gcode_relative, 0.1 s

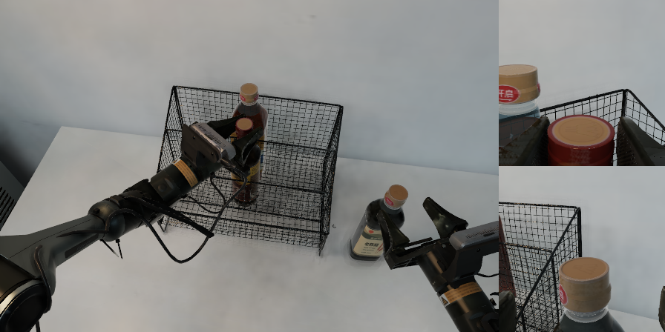R 364 -240 233, 91 42 -5, 41 -91 -3, 81. L 477 43 272, 77 -63 6, -63 -77 0, 36. Camera 23 -25 781, 58 8 -81, 14 -99 0

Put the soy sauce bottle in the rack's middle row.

T1 G91 G1 X9.5 Y3.7 Z-1.4 A0.0 B-1.1 C0.0 S38.5
T2 G91 G1 X0.0 Y0.0 Z0.0 A0.0 B0.0 C0.0 S66.1
